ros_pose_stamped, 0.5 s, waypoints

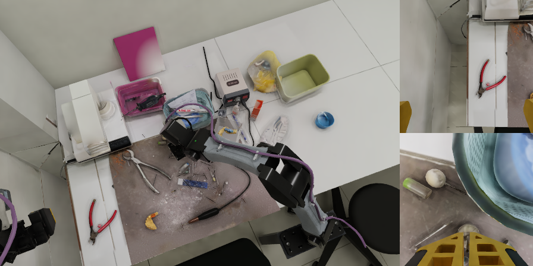R 435 -37 37, 47 11 -88, 22 -98 0, 1. L 276 372 317, 50 1 -86, 0 -100 -2, 93. Camera 90 23 959, 36 -14 -92, -36 -93 0
right_pose: {position: {x: 0.4352, y: -0.0372, z: 0.0370}, orientation: {x: -0.963, y: -0.107, z: -0.246, w: 0.030}}
right_gripper: {position: 0.0006}
left_pose: {position: {x: 0.2762, y: 0.3719, z: 0.3165}, orientation: {x: -0.965, y: 0.003, z: -0.261, w: 0.008}}
left_gripper: {position: 0.0930}

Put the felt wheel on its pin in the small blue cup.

right_pose: {position: {x: 0.4314, y: -0.0403, z: 0.0947}, orientation: {x: -0.953, y: -0.105, z: -0.281, w: 0.053}}
right_gripper: {position: 0.0000}
left_pose: {position: {x: 0.2761, y: 0.3718, z: 0.3166}, orientation: {x: -0.965, y: 0.003, z: -0.261, w: 0.008}}
